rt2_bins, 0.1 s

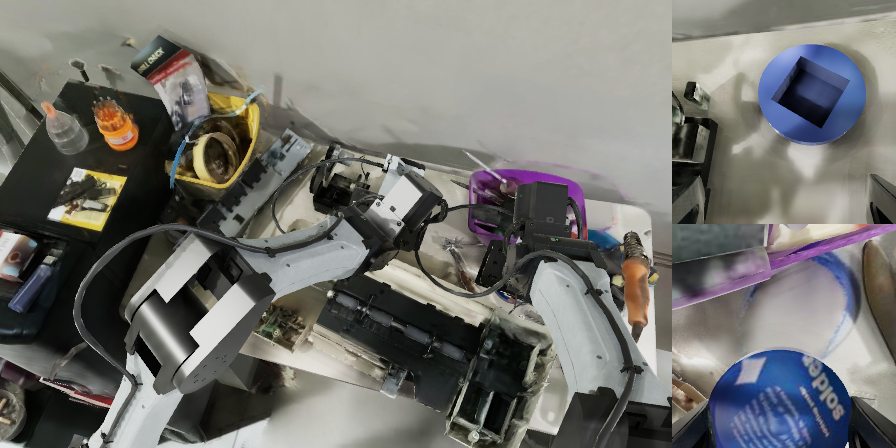R 407 -222 71, 33 -12 -94, -18 -98 7, 66. L 493 -12 41, 69 0 -72, -7 -100 -7, 79. Camera 57 -33 816, 44 12 -89, 25 -97 0

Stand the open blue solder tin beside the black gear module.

0 129 128 124 128 128 128 189 124 131 133 129 131 128 49
